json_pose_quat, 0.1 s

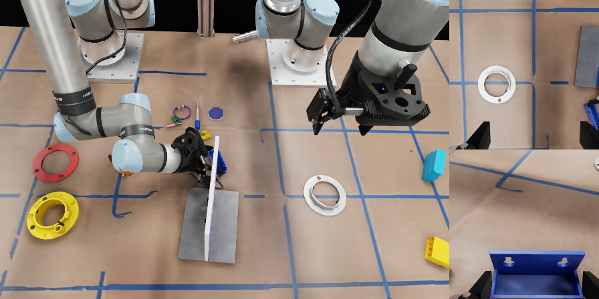R 442 44 13, -28 72 -63, 93 37 1, 88. L 549 264 354, 7 0 -100, 0 -100 0, 88. Camera 850 11 814, -49 6 -87, 2 100 6
{"right": {"position": [0.442, 0.044, 0.013], "rotation": [0.353, -0.508, -0.747, -0.244], "gripper": 0.088}, "left": {"position": [0.549, 0.264, 0.354], "rotation": [0.000, -0.999, 0.000, -0.034], "gripper": 0.088}}

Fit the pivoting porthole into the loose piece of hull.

{"right": {"position": [0.439, 0.048, 0.009], "rotation": [0.354, -0.508, -0.747, -0.243], "gripper": 0.084}}
